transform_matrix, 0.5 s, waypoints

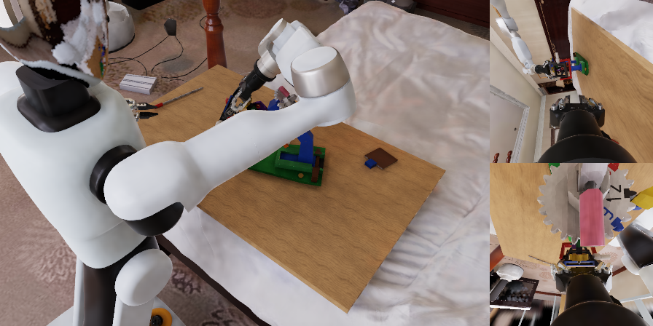R 467 91 284, -30 51 -80, -86 -51 0, 88. L 361 323 214, 77 -63 -7, 3 15 -99, 30. Camera -198 -616 1003, 52 49 -70, 69 -72 0
right matrix: 0.410 -0.861 -0.302 0.467 -0.690 -0.509 0.515 0.091 -0.597 -0.002 -0.802 0.284; gripper: 0.088
left matrix: -0.635 0.034 0.772 0.361 -0.761 0.147 -0.632 0.323 -0.135 -0.989 -0.068 0.214; gripper: 0.030

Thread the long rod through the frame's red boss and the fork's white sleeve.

right matrix: 0.409 -0.862 -0.300 0.467 -0.690 -0.508 0.516 0.091 -0.597 -0.004 -0.802 0.284; gripper: 0.047
left matrix: -0.472 -0.180 0.863 0.360 -0.862 -0.113 -0.494 0.353 0.186 -0.977 -0.102 0.200
